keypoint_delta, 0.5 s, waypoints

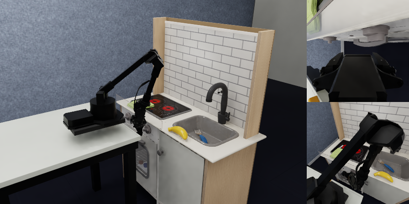R -80 600 1168, -17 64 75, 41 74 -54, 55. Camera 563, 0 37 93, 100 0 0

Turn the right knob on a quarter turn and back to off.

R524510490541495513544498503
